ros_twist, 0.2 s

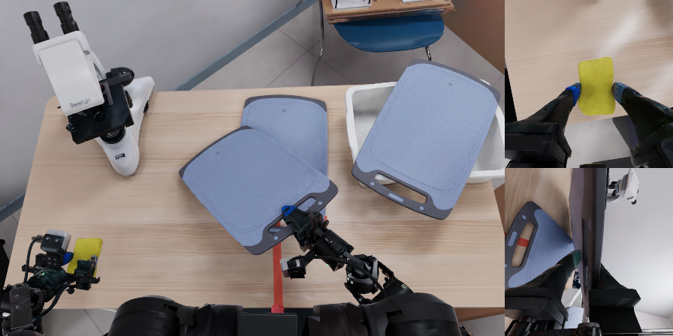R 260 -23 169, 70 68 -23, 18 14 97, 11. L 189 432 89, 58 -11 -81, -17 -99 1, 51. Camera -3 1 994, 40 5 -91, -1 -100 -6

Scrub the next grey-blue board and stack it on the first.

right_twist: {linear: {x: 0.076, y: 0.014, z: -0.017}, angular: {x: 0.00, y: -0.02, z: -0.71}}
right_gripper: {position: 0.000}
left_twist: {linear: {x: -0.007, y: 0.009, z: -0.001}, angular: {x: 0.01, y: -0.01, z: -0.02}}
left_gripper: {position: 0.010}
